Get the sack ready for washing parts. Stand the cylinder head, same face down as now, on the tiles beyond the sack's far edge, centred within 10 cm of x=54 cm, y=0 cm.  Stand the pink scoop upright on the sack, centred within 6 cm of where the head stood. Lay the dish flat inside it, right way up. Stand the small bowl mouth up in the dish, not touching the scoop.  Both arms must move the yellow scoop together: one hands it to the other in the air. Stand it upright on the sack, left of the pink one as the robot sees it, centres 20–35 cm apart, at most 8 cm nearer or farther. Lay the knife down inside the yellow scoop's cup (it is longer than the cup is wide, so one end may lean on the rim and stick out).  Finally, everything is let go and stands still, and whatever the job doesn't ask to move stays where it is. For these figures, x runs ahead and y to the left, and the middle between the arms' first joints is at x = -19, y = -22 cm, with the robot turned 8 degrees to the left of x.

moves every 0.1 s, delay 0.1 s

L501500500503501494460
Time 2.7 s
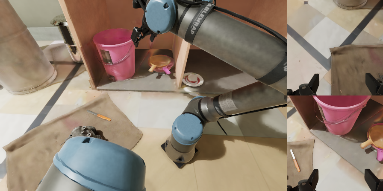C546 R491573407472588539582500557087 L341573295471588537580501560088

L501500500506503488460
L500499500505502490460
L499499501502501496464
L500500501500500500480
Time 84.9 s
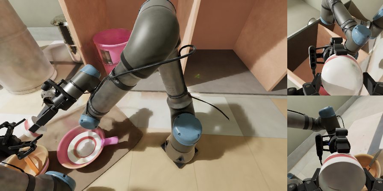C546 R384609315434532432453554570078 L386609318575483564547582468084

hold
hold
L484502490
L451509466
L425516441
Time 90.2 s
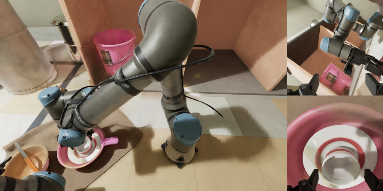C546 R412661321509598485588500547087 L363614299575482564547582468087

R520452506
R523453507
R522455507
R518463506
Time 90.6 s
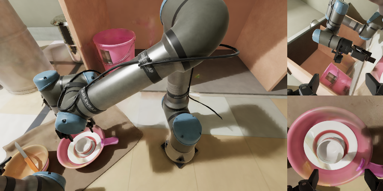C546 R419642323508598485588500547087 L363614299575482564547582468087

R515470505
R508484503
R503493502
hold
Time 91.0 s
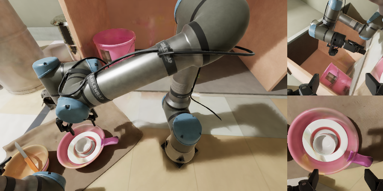C546 R424632325508598485588500547087 L363614299575482564547582468087

hold
hold
hold
hold
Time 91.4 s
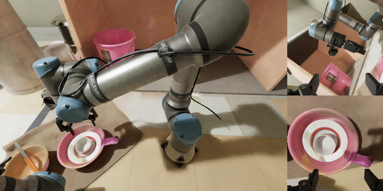C546 R424632325508599485588500547087 L363614299575482564547582468087

hold
hold
hold
hold
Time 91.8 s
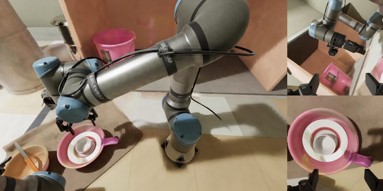C546 R424632325508599485588500547087 L363614299575482564547582468087

hold
hold
hold
hold
